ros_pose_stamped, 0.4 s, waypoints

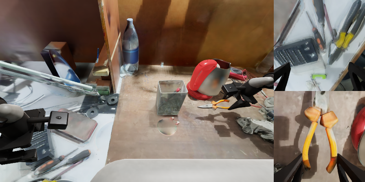R 460 -361 78, 7 30 -95, 99 11 11, 51. L 227 348 181, -1 5 -100, -97 -26 0, 89. Base. Camera 66 61 566, 70 0 -72, 0 -100 0
right_pose: {position: {x: 0.4598, y: -0.3607, z: 0.0782}, orientation: {x: -0.653, y: -0.742, z: -0.138, w: 0.073}}
right_gripper: {position: 0.0511}
left_pose: {position: {x: 0.2274, y: 0.3484, z: 0.1808}, orientation: {x: -0.793, y: 0.608, z: 0.019, w: 0.017}}
left_gripper: {position: 0.0893}
base: {forward: 0.0000, left: 0.0000, turn_left: 0.000}

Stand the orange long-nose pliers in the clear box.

right_pose: {position: {x: 0.4708, y: -0.3010, z: 0.1724}, orientation: {x: -0.517, y: -0.846, z: -0.093, w: -0.087}}
right_gripper: {position: 0.0095}
left_pose: {position: {x: 0.2276, y: 0.3483, z: 0.1809}, orientation: {x: -0.793, y: 0.609, z: 0.019, w: 0.017}}
left_gripper: {position: 0.0900}
